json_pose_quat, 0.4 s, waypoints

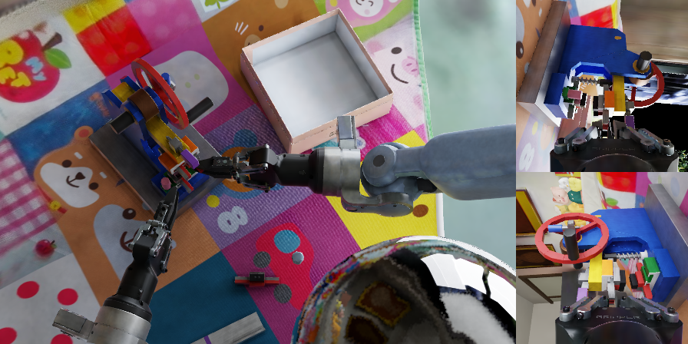R 458 6 123, 46 89 -6, -8 -2 -100, 10. L 429 58 124, 75 -66 -4, 8 4 100, 17. Camera 33 93 1113, 35 -15 -92, -40 -92 0
{"right": {"position": [0.458, 0.006, 0.123], "rotation": [0.672, -0.701, 0.192, -0.141], "gripper": 0.010}, "left": {"position": [0.429, 0.058, 0.124], "rotation": [0.644, 0.642, 0.325, 0.261], "gripper": 0.017}}

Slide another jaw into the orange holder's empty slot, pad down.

{"right": {"position": [0.467, 0.007, 0.123], "rotation": [0.672, -0.701, 0.193, -0.142], "gripper": 0.000}, "left": {"position": [0.429, 0.058, 0.123], "rotation": [0.644, 0.642, 0.323, 0.260], "gripper": 0.016}}
